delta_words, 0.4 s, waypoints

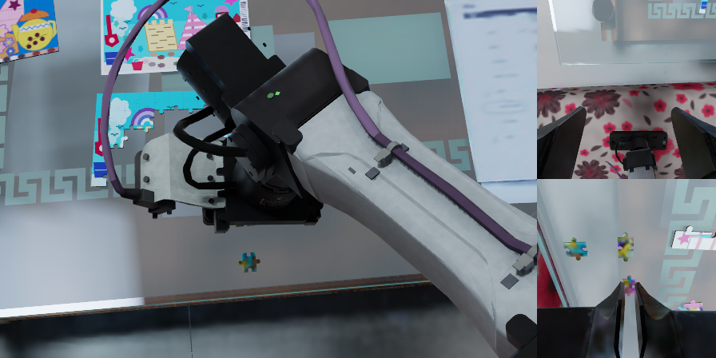R -8 688 202, -24 97 -2, -7 0 100, 10. L -375 411 97, -2 87 50, 100 -1 6, 87. Camera 704, -3 95 32, 100 3 0

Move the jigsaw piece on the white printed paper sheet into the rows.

R left 1 up 2 near 3 tipnear 1 ccw 1 tipleft 1 close 6 L right 0
